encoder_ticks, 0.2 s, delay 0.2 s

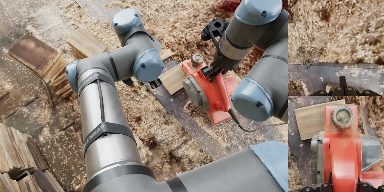R joints -46 -103 -97 -71 90 25, 496 25 161, -1 0 -100, 33 -94 0, 33. L joints -75 -107 -105 -72 79 -103, 524 219 66, -18 -25 -95, 85 45 -27, 0. Camera 194 281 811, 37 -3 -93, -9 -100 0
1528,878,948,1240,3074,2328,33,1199,825,858,1230,2946,874,0

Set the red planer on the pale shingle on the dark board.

1533,836,1006,1226,3072,2306,0,1199,825,858,1230,2946,874,0
